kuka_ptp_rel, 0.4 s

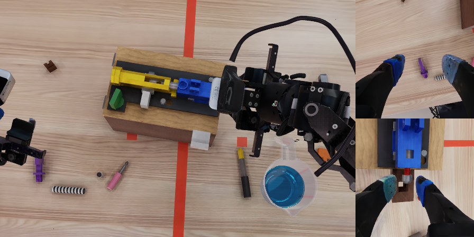R joints 48 45 -69 88 27 34 -30, 337 -76 150, 32 47 -82, 95 -11 31, 24. L joints 11 -50 -7 112 -50 -4 67, 269 261 181, 47 -9 -88, -26 -96 -4, 46. Camera 128 1 819, 24 1 -97, 6 -100 0

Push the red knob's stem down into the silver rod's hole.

R: PTP_REL {A1 1.03, A2 4.59, A3 1.14, A4 5.49, A5 4.17, A6 0.95, A7 -2.78}
R: GRIP(24.9)
L: GRIP(46.9)
